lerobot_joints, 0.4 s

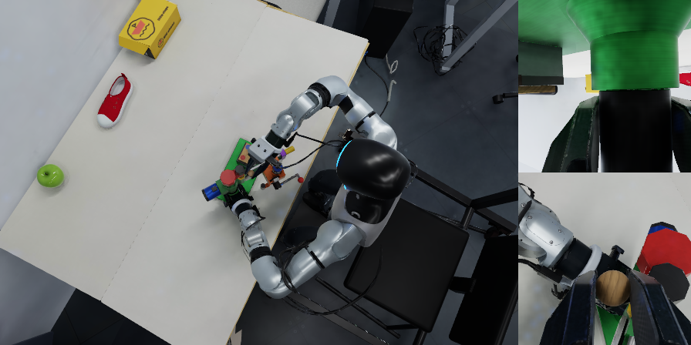R joints -97 -41 44 -8 89 61 7, 279 88 248, 18 83 -53, 98 -20 1, 17. L joints -56 75 -77 -12 104 5 -5, 341 119 64, 72 -49 -49, 57 82 2, 34. Camera 156 274 1159, 11 -21 -97, -88 -47 0
{"right_j1.pos": -97.1, "right_j2.pos": -41.4, "right_j3.pos": 44.0, "right_j4.pos": -7.6, "right_j5.pos": 88.8, "right_j6.pos": 61.5, "right_j7.pos": 6.9, "right_grip.pos": 21, "left_j1.pos": -56.5, "left_j2.pos": 75.2, "left_j3.pos": -76.9, "left_j4.pos": -11.8, "left_j5.pos": 104.5, "left_j6.pos": 4.7, "left_j7.pos": -4.6, "left_grip.pos": 42}

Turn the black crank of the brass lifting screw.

{"right_j1.pos": -99.9, "right_j2.pos": -35.5, "right_j3.pos": 46.2, "right_j4.pos": -1.2, "right_j5.pos": 86.7, "right_j6.pos": 60.4, "right_j7.pos": 6.8, "right_grip.pos": 0, "left_j1.pos": -56.5, "left_j2.pos": 75.2, "left_j3.pos": -77.1, "left_j4.pos": -11.9, "left_j5.pos": 105.1, "left_j6.pos": 4.8, "left_j7.pos": -4.3, "left_grip.pos": 0}
